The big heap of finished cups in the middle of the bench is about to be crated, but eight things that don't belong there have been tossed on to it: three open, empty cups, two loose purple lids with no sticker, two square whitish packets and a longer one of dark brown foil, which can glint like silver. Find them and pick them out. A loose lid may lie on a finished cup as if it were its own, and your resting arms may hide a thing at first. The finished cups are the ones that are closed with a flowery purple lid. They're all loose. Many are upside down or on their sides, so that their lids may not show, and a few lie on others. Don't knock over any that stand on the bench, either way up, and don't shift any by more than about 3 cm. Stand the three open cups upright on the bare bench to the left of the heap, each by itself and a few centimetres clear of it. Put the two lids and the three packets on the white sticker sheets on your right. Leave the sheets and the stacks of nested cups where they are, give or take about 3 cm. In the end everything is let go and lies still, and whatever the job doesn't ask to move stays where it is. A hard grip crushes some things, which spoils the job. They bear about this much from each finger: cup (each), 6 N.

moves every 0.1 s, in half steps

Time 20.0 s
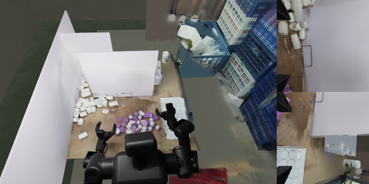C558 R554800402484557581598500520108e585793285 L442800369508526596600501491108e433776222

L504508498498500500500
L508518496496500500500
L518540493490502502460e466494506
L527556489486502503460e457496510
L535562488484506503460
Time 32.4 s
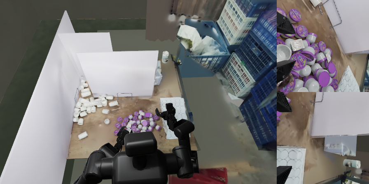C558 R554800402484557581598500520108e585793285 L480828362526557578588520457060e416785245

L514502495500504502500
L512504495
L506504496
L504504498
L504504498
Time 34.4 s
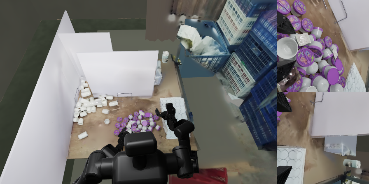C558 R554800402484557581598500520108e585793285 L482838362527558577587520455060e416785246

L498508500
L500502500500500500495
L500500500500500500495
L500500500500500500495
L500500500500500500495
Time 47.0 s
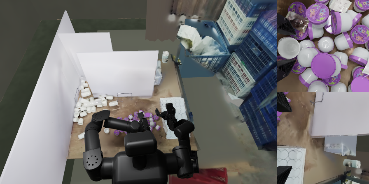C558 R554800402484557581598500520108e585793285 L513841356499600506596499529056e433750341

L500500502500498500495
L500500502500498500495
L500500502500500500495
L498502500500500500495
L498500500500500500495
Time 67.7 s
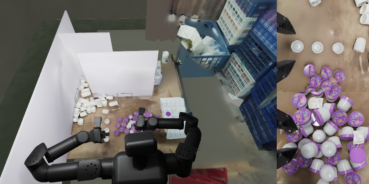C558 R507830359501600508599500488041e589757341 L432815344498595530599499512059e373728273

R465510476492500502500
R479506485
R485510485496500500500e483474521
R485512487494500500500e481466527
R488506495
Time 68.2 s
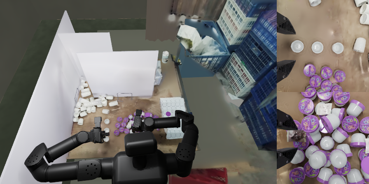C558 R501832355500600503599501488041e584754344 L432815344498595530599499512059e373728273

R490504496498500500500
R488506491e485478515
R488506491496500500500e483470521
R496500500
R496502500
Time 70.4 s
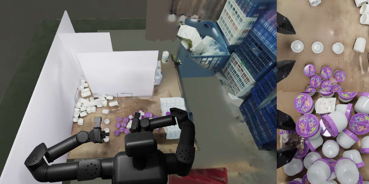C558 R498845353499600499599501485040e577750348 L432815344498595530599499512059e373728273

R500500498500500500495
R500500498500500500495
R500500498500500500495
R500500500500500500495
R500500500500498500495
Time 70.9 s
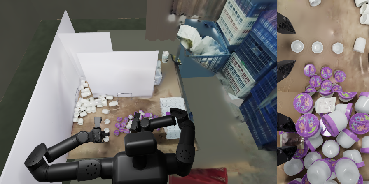C558 R498845353499600499599501485031e577750348 L432815344498595530599499512059e373728273

R500500500500498500495
R500500500500500500495
R500500500500500500495
R500500500500500500495
R500500500500500500495
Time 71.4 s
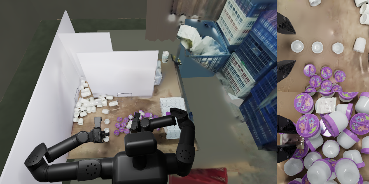C558 R498845353499600499599501486024e577750348 L432815344498595530599499512059e373728273

R500500500500500500495
R500500500500500500495
R500500500500500500495
R500500500500500500495
R500500500500500500495
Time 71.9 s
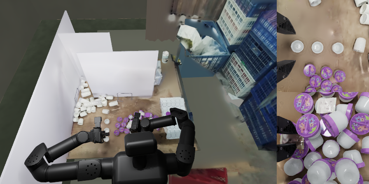C558 R498845353499600499599501486022e577750348 L432815344498595530599499512059e373728273

R500494500500500500508
R500486500
R498462502
R498442502e508466510
R496440504e508464510
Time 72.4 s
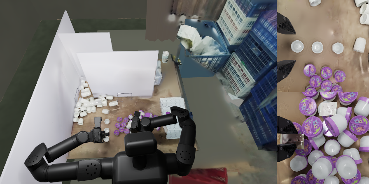C558 R498839352499600498599500486022e578747349 L432815344498595530599499512059e373728273

R498448506
R498472504
R498490502
hold
hold
R508494502
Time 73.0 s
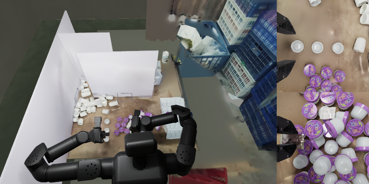C558 R498833353499600499599501486022e578744350 L432815344498595530599499512059e373728273

R518490505
R537484512500498500500
R553480517500496498500
R561482523
R565486523500496498500
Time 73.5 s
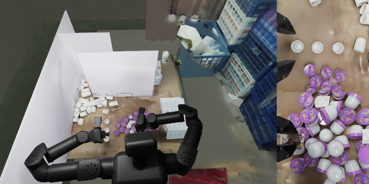C558 R510829357500600499599500488022e589739348 L432815344498595530599499512059e373728273

R567490521
R567492521500496498500
R569496521
R569498523502496498500
R571500525
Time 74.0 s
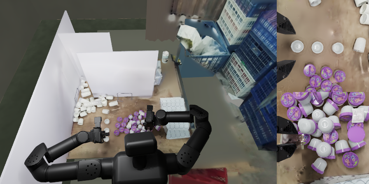C558 R525828361502600499600498492022e601735343 L432815344498595530599499512059e373728273

R569502523500498498500
R571506525500498498500
R569508525500496498500
R571512525
R569514525500498498500
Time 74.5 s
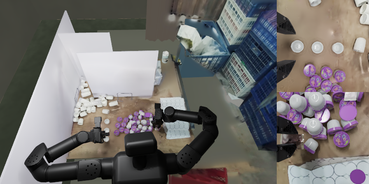C558 R544830367503600499600497496022e611731336 L432815344498595530599499512059e373728273

R571516523500498496500
R569516523502498496500
R567520523502498498500
R567522521500498498500
R569524521500498498500
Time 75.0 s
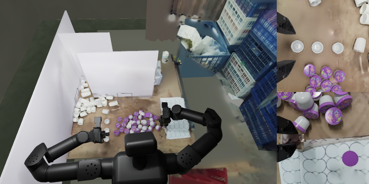C558 R560835373505600500600495500022e615731331 L432815344498595530599499512059e373728273

R567526521500498498500e511512484
R567528521498498496500e509514488
R561532519498498498500
R535520512
R530520507
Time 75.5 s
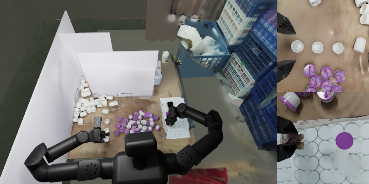C558 R574841377506600500600494502022e617733330 L432815344498595530599499512059e373728273

R530528507500498500500
R532530506
R518528501
R510526500
R506524498
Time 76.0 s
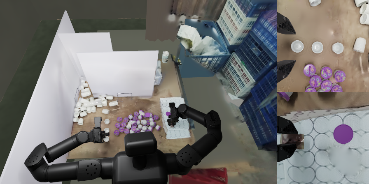C558 R578847379506600500600494502022e616734330 L432815344498595530599499512059e373728273

R504520498
R504518500
R504512500
R504512498
R502514500
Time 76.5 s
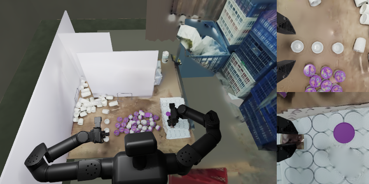C558 R579850379506600500600494502022e615736331 L432815344498595530599499512059e373728273

R500516498
R500510498500498498515
R502504498500498498515
R500502500500500500512
R500502500500500500505
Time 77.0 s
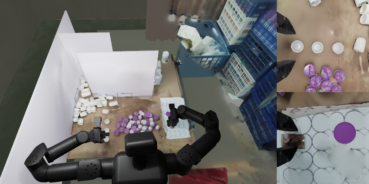C558 R579852379507600500600493503035e615736331 L432815344498595530599499512059e373728273

hold
hold
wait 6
R500488500
R500476500
R488450499500496502500
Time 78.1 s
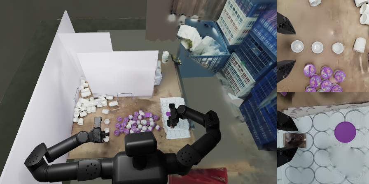C558 R579849378507600500600493503037e615735331 L432815344498595530599499512059e373728273

R478430503502492502500
R454428506506484502516
R434434503506476502516
R426448498504474504512
R430458503506474504500
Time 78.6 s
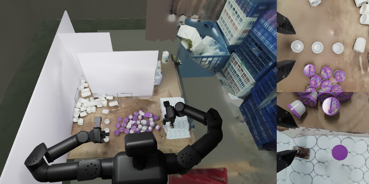C558 R567835378506600504598494520052e615731332 L432815344498595530599499512059e373728273

R432466501506474502500e485504515
R430468501506474502500e481506517
R424472498506474504500
R428474497506472502500
R428474499506472502500
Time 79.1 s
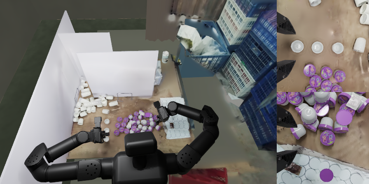C558 R550828378502600510591494541052e610731337 L432815344498595530599499512059e373728273

R426476500506472502500
R426480500506472502500
R426482498506472502500
R426484498506472502500
R424484498506470504500e459512524
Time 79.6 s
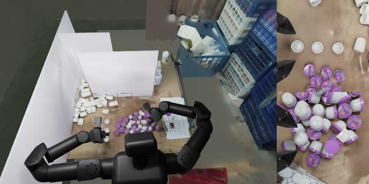C558 R532825377498599515578493562052e600731344 L432815344498595530599499512059e373728273

R424488498506470504500e457516524
R424494496504474502500
R426498496504472502500
R426498498506472502500
R428500499506474502500
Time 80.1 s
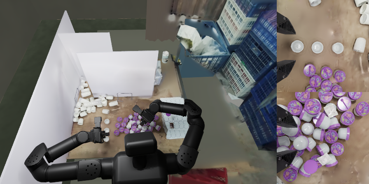C558 R513824377491598518560491579052e588733350 L432815344498595530599499512059e373728273

R426504496504472502500
R428506499504472502500
R428508499506474502500e445522511
R428512497506474502500e448526508
R430514491504476502500
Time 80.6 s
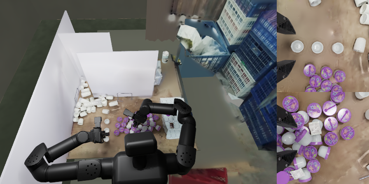C558 R495827377485597520540487591052e574737353 L432815344498595530599499512059e373728273

R458508494502486502500
R466508496502488502500
R468512500502486500500
R464512494502486500500
R476512499502490500500
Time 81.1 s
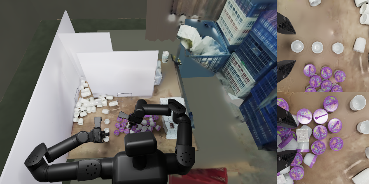C558 R486829376482596520529486595052e567738354 L432815344498595530599499512059e373728273

R482512497500492500500
R484510499500494500500
R486508499502496500500
R488506499502496500500
R488508499500494500500
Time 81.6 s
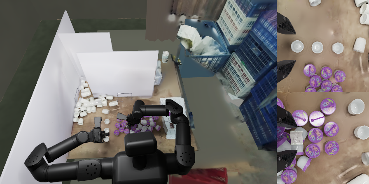C558 R482832376481596520524485596052e563739354 L432815344498595530599499512059e373728273

R488506499
R492504500
R496502500502498500500
hold
hold
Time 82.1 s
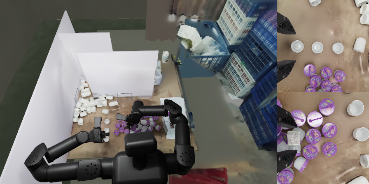C558 R480833376480596520522485596052e561739354 L432815344498595530599499512059e373728273

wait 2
R494510500496500498500
R490520502492500494500
R494532504494500494500
R498540504498500496500
R502540502
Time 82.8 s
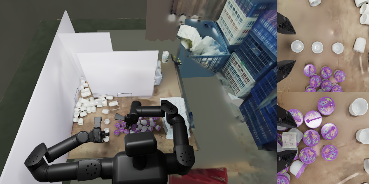C558 R478839376483597516521488597052e556741353 L432815344498595530599499512059e373728273

R500534498
R502520500
R502512500
R500504502500500498495e498514496
R500502502500500498495e498512496
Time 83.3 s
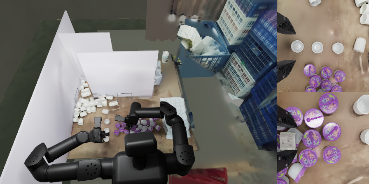C558 R479844376484597516520488597050e555743353 L432815344498595530599499512059e373728273

R496498498498500502495
R500498502500500502495
R500498504500502500495
R498498504500502500495
R500498500500500500495
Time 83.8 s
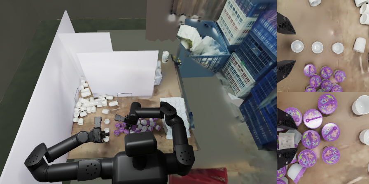C558 R478843376484597515521488597043e555744352 L432815344498595530599499512059e373728273

R502500500500500500495
R500500500500500500495
R500500500500500500495
R500500500500500500495
R500500500500500500495
